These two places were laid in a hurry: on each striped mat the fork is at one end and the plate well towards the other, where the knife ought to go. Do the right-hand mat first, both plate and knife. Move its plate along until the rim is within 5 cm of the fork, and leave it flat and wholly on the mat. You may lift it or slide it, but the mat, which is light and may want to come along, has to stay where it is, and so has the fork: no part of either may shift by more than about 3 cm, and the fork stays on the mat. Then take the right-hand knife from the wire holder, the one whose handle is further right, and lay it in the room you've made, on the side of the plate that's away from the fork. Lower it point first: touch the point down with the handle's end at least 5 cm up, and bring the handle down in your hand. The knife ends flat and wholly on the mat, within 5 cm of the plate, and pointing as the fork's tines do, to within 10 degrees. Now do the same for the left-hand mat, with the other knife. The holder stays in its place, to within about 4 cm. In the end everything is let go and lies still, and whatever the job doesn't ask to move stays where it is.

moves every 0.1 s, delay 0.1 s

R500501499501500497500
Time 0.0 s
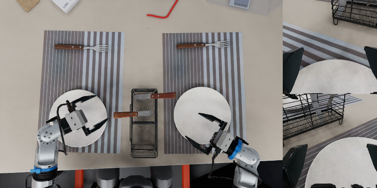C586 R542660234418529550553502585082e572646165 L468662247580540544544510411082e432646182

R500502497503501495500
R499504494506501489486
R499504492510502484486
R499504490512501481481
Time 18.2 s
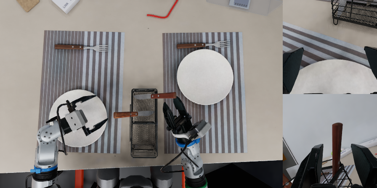C586 R520635255461461583570547554036e548662172 L468662247580540544544510411082e432646182

R493499511
R496501506499500499467
R497501503499500499467
R498501501499500500482
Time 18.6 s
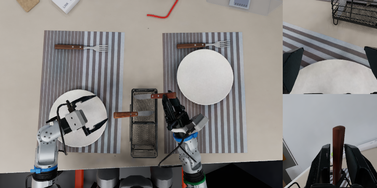C586 R518634259461462584570547554016e547662176 L468662247580540544544510411082e432646182

R499501501500500500487
R498501501500500500487
R498501501500499499487
R499495501
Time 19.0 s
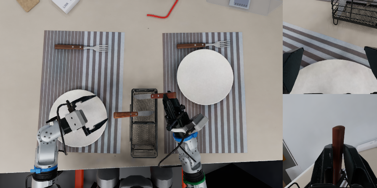C586 R518634259461461584570547554013e547662176 L468662247580540544544510411082e432646182

R500488500500499497490
R503473500499500495490
R505460500500500494490
R503452499500500493490
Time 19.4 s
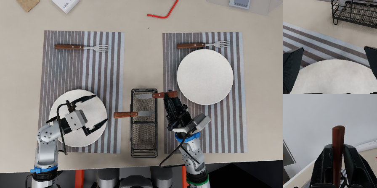C586 R519629259459464584572544554013e550660179 L468662247580540544544510411082e432646182

R502452499500499493490
R501452499500500493490
R500454500499500493490
R500456500498500493490
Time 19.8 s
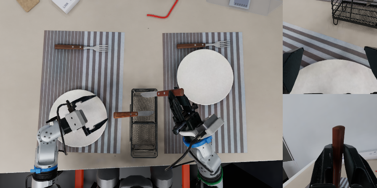C586 R519611259456467583576535554013e556654189 L468662247580540544544510411082e432646182

R500458500498500492490
R501468501498500494490
R502479502497500496490
R504491504497501499490
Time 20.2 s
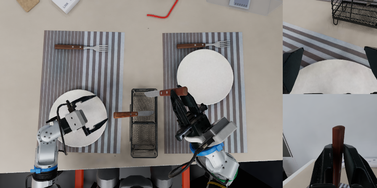C586 R518597259452471583579528555013e560644201 L468662247580540544544510411082e432646182

R504495503
R504498503
R504497502
R504497502
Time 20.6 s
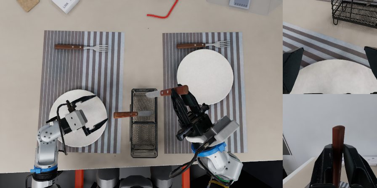C586 R518596259452474584579528554013e560642202 L468662247580540544544510411082e432646182

R504497502
R504497502
R504497502
R504497502
R503498502
R501498501
hold
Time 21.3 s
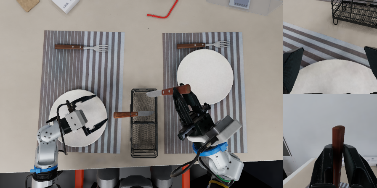C586 R519595259453473584579529554013e560642202 L468662247580540544544510411082e432646182

hold
hold
hold
R504501498501500497490
R507503495501499493490
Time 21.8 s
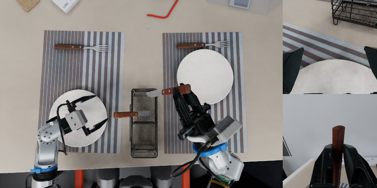C586 R519595259453473584579529554013e561641202 L468662247580540544544510411082e432646182

R513507489502498487490
R516510485502496482490
R517515485502496480490
R515518486502496480490
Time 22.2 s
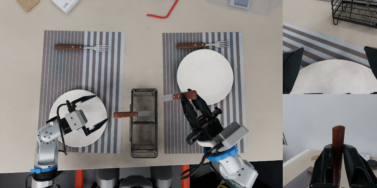C586 R523598256447481583582514556013e568639197 L468662247580540544544510411082e432646182

R514522489502497479490
R515525492503499478490
R514528494503499478490
R514530496503500478490
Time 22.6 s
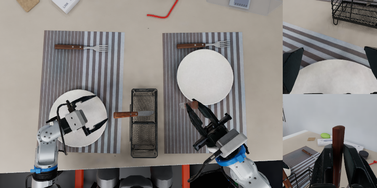C586 R527607251439496579580494560013e574637188 L468662247580540544544510411082e432646182

R514530497503500477490
R514530498503500477490
R514532498503499477490
R513534498503499477490
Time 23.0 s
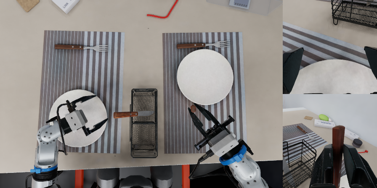C586 R531619249439513578574474563013e577635180 L468662247580540544544510411082e432646182

R514534498503499477490
R513534498502499477490
R514534498502498477490
R515535498502498476490
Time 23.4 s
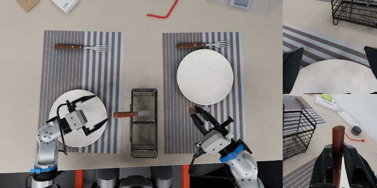C586 R535632248442529576563456565013e579634174 L468662247580540544544510411082e432646182

R517535498502498476490
R518534497502498476490
R520534496501497476490
R521533494501496476490
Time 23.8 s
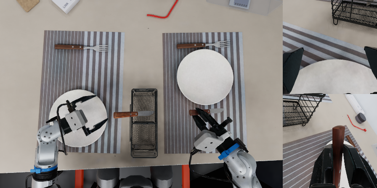C586 R541645246449544574547442567013e580631170 L468662247580540544544510411082e432646182

R518530495501497480490
R515528496502497483490
R509524498502498490490
R506524499502499494490
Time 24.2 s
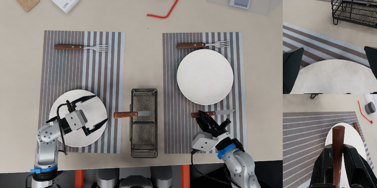C586 R546656244457555572531434569013e580630167 L468662247580540544544510411082e432646182

R501523499502497495490
R498524499502495494490
R496528498502495489490
R495529497502496487490
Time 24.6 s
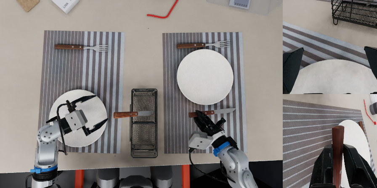C586 R545663245457555572524430568014e580632167 L468662247580540544544510411082e432646182

R497524496501497488490
R499520497501499490490
R499518497500499491490
R500517497500500491490
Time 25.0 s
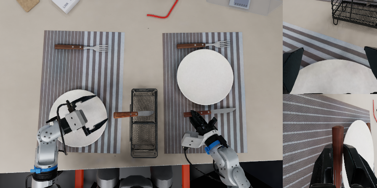C586 R543670244461558571512427567013e579635169 L468662247580540544544510411082e432646182

R500515497500500492490
R500513497500500494490
R500512497500499495490
R501511497500499495490
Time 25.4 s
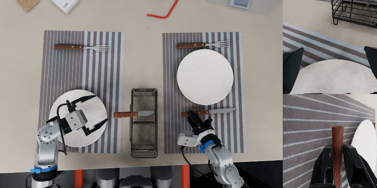C586 R543674244466561572506425566013e578636170 L468662247580540544544510411082e432646182

R501509497499500496490
R501507498500500497490
R501507498500500497490
R501506497
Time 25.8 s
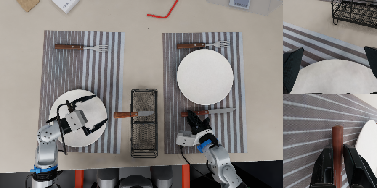C586 R543676244467561572503425566013e578637170 L468662247580540544544510411082e432646182

R502506496
R502506496
R502506496
R502506496
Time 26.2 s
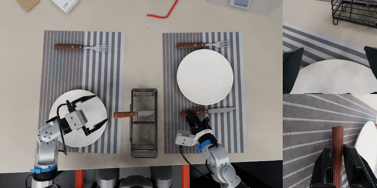C586 R542676245467561572502424565013e578637171 L468662247580540544544510411082e432646182

R503506496
R503506495
R503506495
R502506495497501499490
R502506496497501499490
R503505496
